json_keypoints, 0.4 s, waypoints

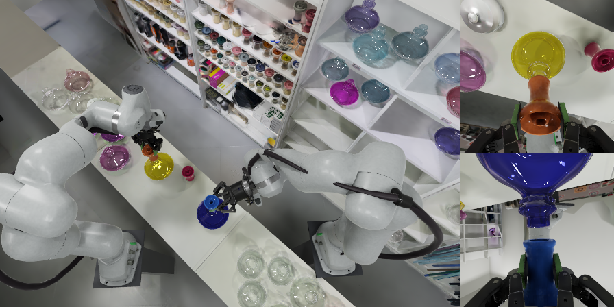R 134 56 179, -29 88 -38, -95 -31 0, 37. L 384 319 214, -21 9 -97, -38 -93 0, 54. Camera -149 -26 1308, 41 -1 -91, -4 -100 -1
{"right": {"points": [168.8, -49.6, 224.0, 161.8, 64.9, 178.5, 107.1, 47.2, 178.6]}, "left": {"points": [408.4, 308.0, 330.9, 369.7, 284.4, 213.8, 397.5, 352.8, 214.2]}}

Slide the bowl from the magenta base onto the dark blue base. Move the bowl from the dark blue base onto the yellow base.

{"right": {"points": [167.2, -46.7, 224.4, 142.9, 62.2, 179.0, 123.5, 55.9, 179.0]}, "left": {"points": [406.7, 308.5, 326.6, 375.7, 303.3, 209.6, 388.8, 334.7, 209.6]}}
